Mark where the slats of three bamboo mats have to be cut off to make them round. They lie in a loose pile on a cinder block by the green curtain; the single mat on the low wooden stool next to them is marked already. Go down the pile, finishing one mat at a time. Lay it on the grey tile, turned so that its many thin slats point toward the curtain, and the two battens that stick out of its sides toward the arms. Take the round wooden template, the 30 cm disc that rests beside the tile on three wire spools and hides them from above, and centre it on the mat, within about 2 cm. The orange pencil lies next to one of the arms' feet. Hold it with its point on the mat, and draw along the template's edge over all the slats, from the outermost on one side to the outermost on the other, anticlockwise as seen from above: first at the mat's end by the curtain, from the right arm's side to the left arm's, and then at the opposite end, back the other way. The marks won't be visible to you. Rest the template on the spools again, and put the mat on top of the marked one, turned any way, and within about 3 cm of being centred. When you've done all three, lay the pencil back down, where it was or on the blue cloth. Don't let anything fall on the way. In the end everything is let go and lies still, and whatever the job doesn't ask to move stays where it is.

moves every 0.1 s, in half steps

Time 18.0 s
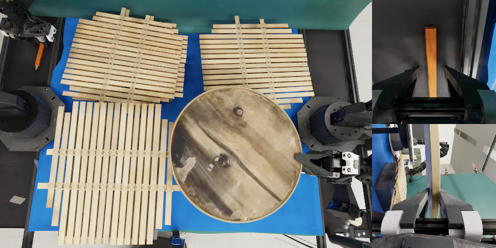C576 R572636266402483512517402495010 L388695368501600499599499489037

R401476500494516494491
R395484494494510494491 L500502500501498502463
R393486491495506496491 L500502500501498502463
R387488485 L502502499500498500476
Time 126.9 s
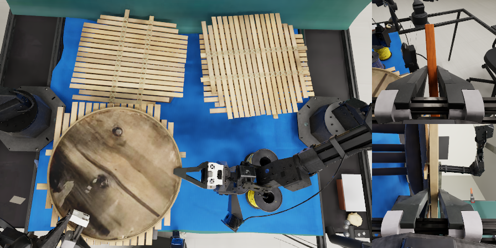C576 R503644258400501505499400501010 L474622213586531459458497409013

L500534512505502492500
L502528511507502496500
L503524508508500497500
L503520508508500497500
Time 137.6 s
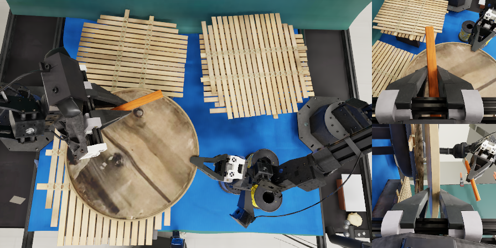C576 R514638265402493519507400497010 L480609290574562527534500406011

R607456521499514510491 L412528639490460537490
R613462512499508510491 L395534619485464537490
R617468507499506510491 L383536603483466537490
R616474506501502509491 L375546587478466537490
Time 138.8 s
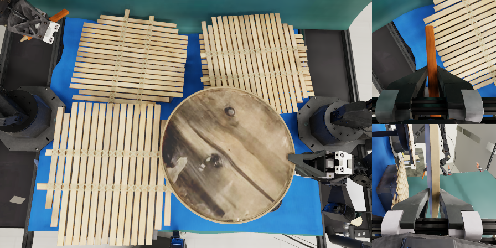C576 R569635265402484512516401500010 L423637348516592536589503455011

R570524492505478511491 L378592585487446501490
R560530491505480509491 L372596563490448499490
R554532492505480509491 L370602545491450496490
R550534493505482509491 L393612533493464497490
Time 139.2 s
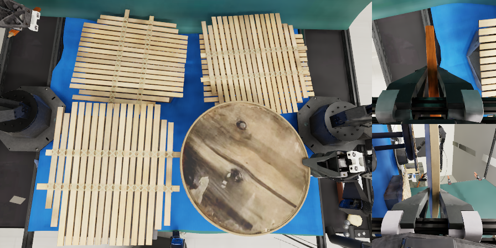C576 R579641263402481499519402504010 L400651358505593536598502483011

R548536494505482509491 L414620528493474497490
R546536495505482509491 L441626522493488497490
R545538496506482510491 L455630518495494496490
R542540495507484507491 L472618515496496498490
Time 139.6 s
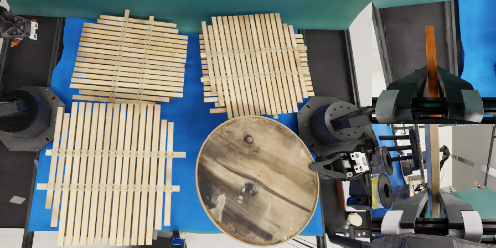C576 R588649260403479486520402507010 L389671362503593535599501489011

R538540497506486506491 L483604515496494498490
R536542497506492501491 L494586509
R533544496506498499491 L498572504
R521540496506510491491 L497564499
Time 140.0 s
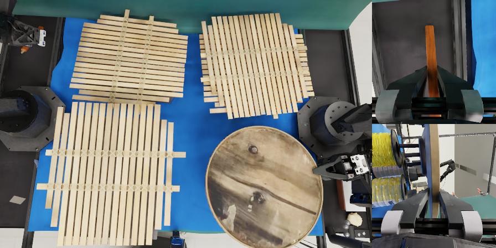C576 R594658258404482480517402506010 L388683365503593536599500490011

R509536499506518487491 L498560497
R501532502508518483491 L499556494
R497530507506514480491 L497554492
R497530507505510478491 L497540492
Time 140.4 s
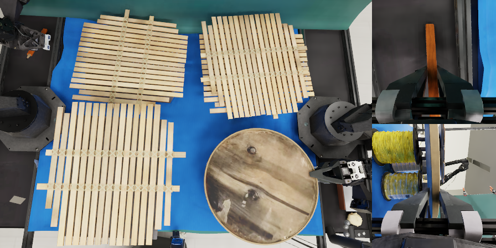C576 R595665257401496487504400502010 L388690366503593537599501490011

R497530507505506478491 L498528489494498499490
R495528508505504478491 L497522488494498499490
R495528508505504478491 L497520488493498500490
R495518508503504486491 L499520487493496500490
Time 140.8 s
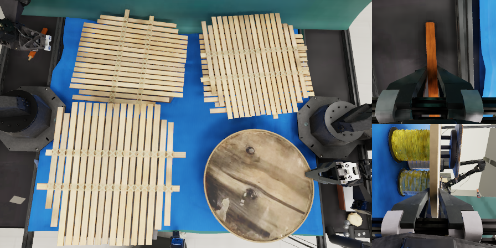C576 R595670257401508488492400501010 L388691366504593537599500489011

R495506508504502495491 L499520487493498500490
R495500508 L500516488
R494498509 L501510490
R494498509 L500506493
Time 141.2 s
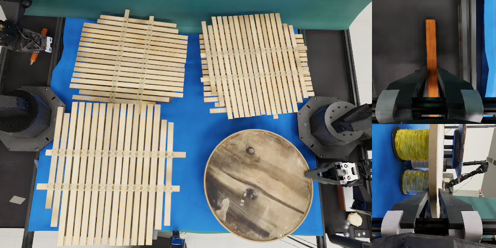C576 R595671257401511488489401500010 L388693365503594535600500490011

R494498509 L500502496
R495498508
R495498508
R498498504
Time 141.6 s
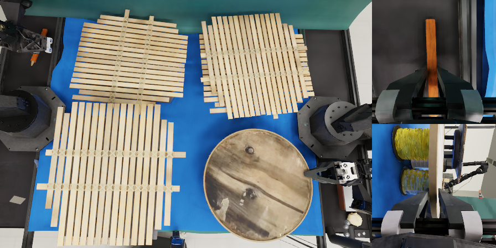C576 R595671258401511488489401499010 L388693365503594535600500490011

R498498504
hold
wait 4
R502500499500500500523 L500500500500500500520
R503500501500500500523 L500498500500500500520
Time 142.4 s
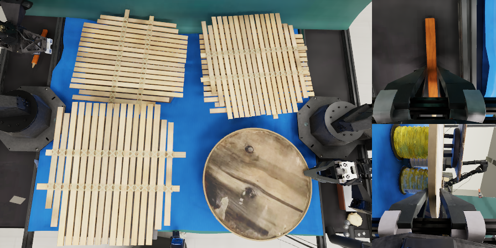C576 R595670258401511489489401499021 L388693364504594533599500490021

R520498506499502498518 L498478501502498499515
R540498511500504496500 L499456503
R553488517500506500500 L498420501
R555480520499510506500 L498396501
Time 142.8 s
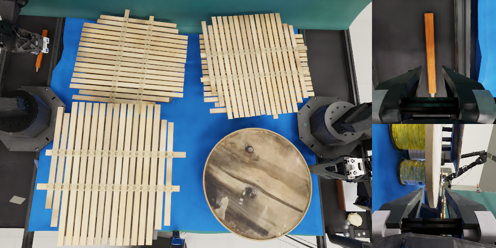C576 R599669261401510493490401498032 L389688361504595531600498491029

R541462531498518515500 L500378500505502497500
R527448540498524523500 L506372494504502491500
R494442548499532517500 L524372478502500473500
R471444551498536508500 L540370466500500455500
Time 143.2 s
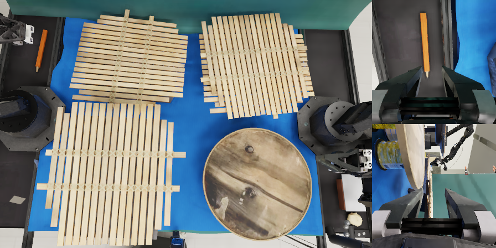C576 R602659270401498510502400500032 L391667355514594530599488490029

R439448554498538497500 L564382470503508440495
R420452554497538492500 L581396478507516432495
R403458537497526488500 L591432491499522430500
R394460519495516489500 L591462495487524430500
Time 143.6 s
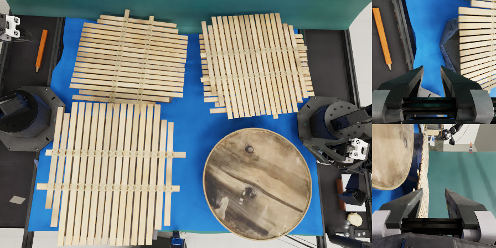C576 R588651279405503532496400500032 L405654349552582523585451483025

R385462496495504489492 L584488500475522433500
R378462481494496487492 L579502498467522436500
R368462466494488487495 L573504497465518439500
R362460452490482487500 L571504494465516439500
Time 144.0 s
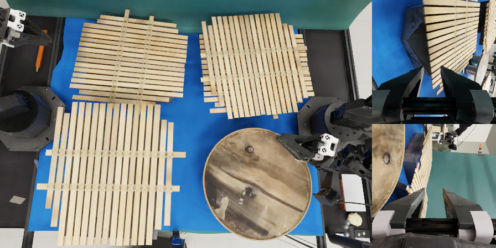C576 R566645279407513533487401501025 L418656348581559501559420489025

R358460442490478487500 L556500496472512451500
R355458437491476489500 L541496498481508462500
R355456432493474488500 L524494501491504477500
R354456431493472488500 L514494503498502489500
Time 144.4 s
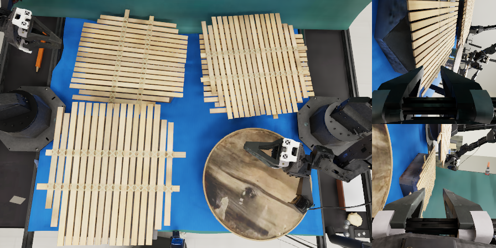C576 R542641272405524522477403503025 L423657347590542492542409498025

R354456431493472488500 L508494502501502494500
R353456433493472488500 L507494500
R365454438494474490500 L506494501
R374454441493476493500 L506494501
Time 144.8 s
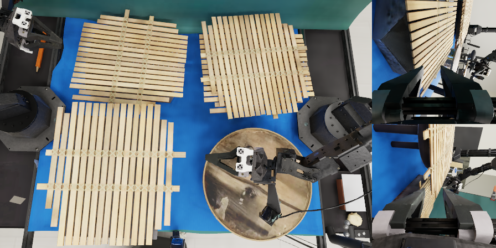C576 R519637264406533509466406501025 L424656347591541492541409498025

R404460451492482495500 L506496501
R426466461493486497500 L504498502
R457470472494490501500
R475474478496494505500
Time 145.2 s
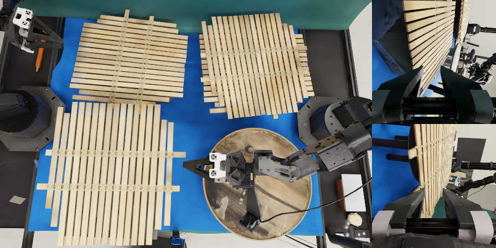C576 R509635261407538503462407500025 L425656347591540491540409497025

R485476483497496507500
R488474484497496507500
R489474483496496505500
R491474485496496505500
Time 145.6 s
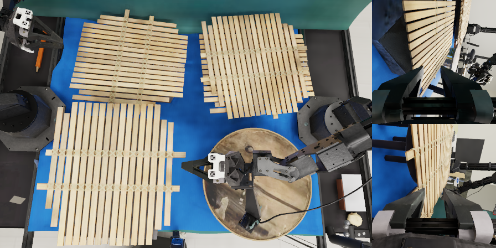C576 R508634260407536502464407501025 L425656347591540491540409497025

R492480486
R495488491
R497494495
hold
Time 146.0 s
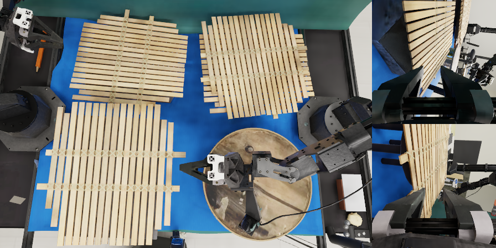C576 R507632259406535501465406501025 L425656347591540491540409497025

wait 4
R500520500500500512500
R499538503501502525500
R502570503504500537500
R503584501508498547500
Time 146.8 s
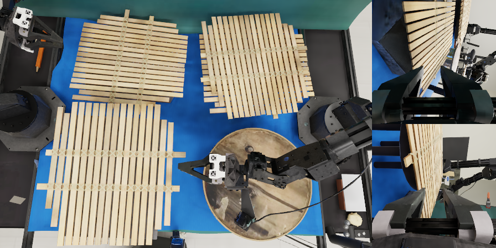C576 R506639260402519503481402504025 L425656347591540491540409497025

R496570498509496541500
R488550496508496532500
R478524499503498517500
R470510505501500506500
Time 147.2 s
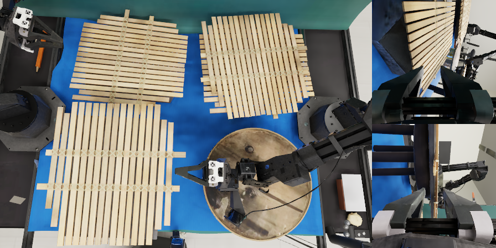C576 R503647258400503500497400500025 L425656347591540491540409497025

R463498509
R463496509
R476496508
R491496508
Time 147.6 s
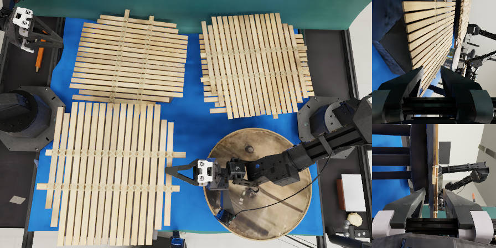C576 R498647258400502501498400500025 L425656347591540491540409497025

R499498506
R499496506
R500498507498502501475
R501498506498502501475
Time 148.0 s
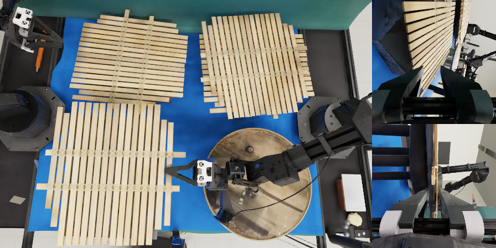C576 R498647258400502501498400500009 L425656347591540491540409497025

R501498506498502501489
R502504503500500500494
R501504506500502500494
R501504506500502500494
R501484506
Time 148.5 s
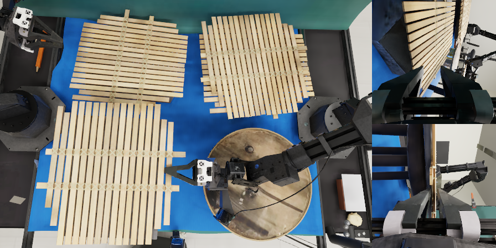C576 R498646259400501501499400500007 L425656347591540491540409497025

R502466503499500503494
R501454502
R501444502500500507494
R502450499500500507494
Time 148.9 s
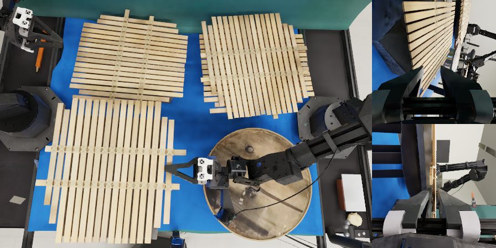C576 R498643260400502502498400500007 L425656347591540491540409497025

R501458497500498507494
R500468496500498507494
R500468496500498507494
R500470496500500507494
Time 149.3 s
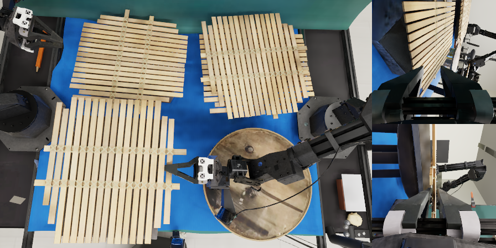C576 R498643260400502502498400500007 L425656347591540491540409497025

R500470496500500507494
R500476496
R498482497
R500488496
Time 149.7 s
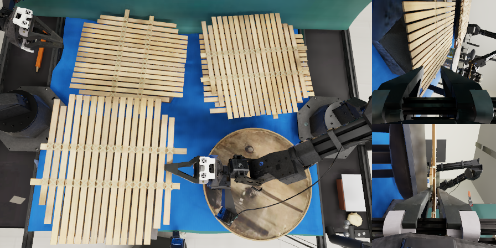C576 R498640260400500502500400500007 L425656347591540491540409497025

R500494496
R499496498
hold
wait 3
R509500518 L499520498499500487500
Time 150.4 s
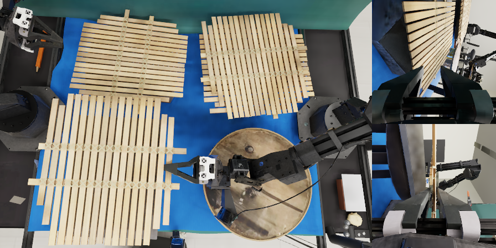C576 R498639260400499502501400500007 L425656347591540491540409496025

R517498539 L500538500498500473500
R534500578 L502560499494498457500
R543504612 L504574495490498450500
R553506634 L515560491490498457500
